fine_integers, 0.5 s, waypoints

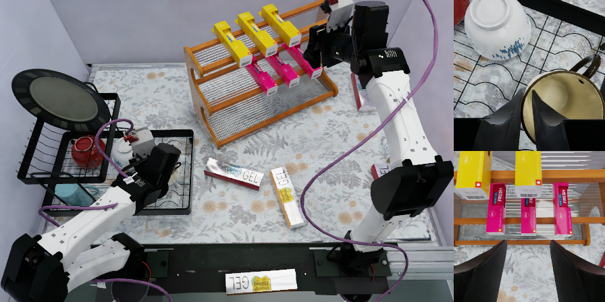R 468 -196 338, 80 41 -43, 45 -89 -1, 52. L 257 258 108, 77 34 -54, 40 -92 -1, 11. Camera -183 23 941, 50 1 -86, -1 -100 -2
46839,-19641,33807,-23931,-5695,-15065,5207,25709,25828,10766,-25363,-5155,-13896,1061

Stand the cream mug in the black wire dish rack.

46839,-19637,33786,-23938,-5673,-15053,5242,25568,26102,11932,-25398,-4932,-13539,4040
